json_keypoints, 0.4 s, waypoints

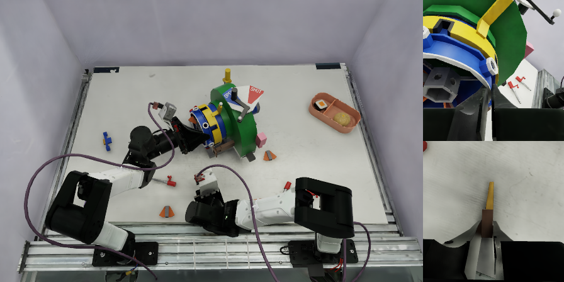R 163 46 25, 74 25 -62, 35 -93 4, 13. L 313 53 199, 46 -89 6, -76 -36 53, 5. Camera -165 18 971, 51 2 -86, -1 -100 -2
{"right": {"points": [74.1, 15.5, 99.4, 157.2, 61.6, 24.3, 169.0, 30.4, 25.5]}, "left": {"points": [257.7, 159.6, 192.5, 303.4, 48.7, 206.1, 322.6, 57.8, 192.6]}}

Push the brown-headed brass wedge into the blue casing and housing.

{"right": {"points": [74.3, 16.2, 119.1, 159.7, 57.9, 45.1, 166.8, 39.2, 45.4]}, "left": {"points": [259.1, 158.8, 192.8, 306.0, 48.6, 205.0, 321.3, 55.7, 194.3]}}
